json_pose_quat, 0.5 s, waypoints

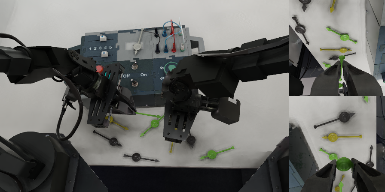R 118 -12 113, 0 6 -100, -98 19 1, 20. L 143 94 110, -9 -48 -87, 98 -20 1, 2. Camera -105 6 706, 44 9 -90, 3 -100 -8
{"right": {"position": [0.118, -0.012, 0.113], "rotation": [0.020, -0.636, 0.772, 0.022], "gripper": 0.020}, "left": {"position": [0.143, 0.094, 0.110], "rotation": [0.163, 0.749, 0.613, -0.193], "gripper": 0.002}}

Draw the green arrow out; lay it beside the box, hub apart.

{"right": {"position": [0.141, -0.049, 0.104], "rotation": [0.018, -0.677, 0.736, 0.019], "gripper": 0.016}, "left": {"position": [0.167, 0.174, 0.122], "rotation": [0.159, 0.736, 0.631, -0.184], "gripper": 0.000}}
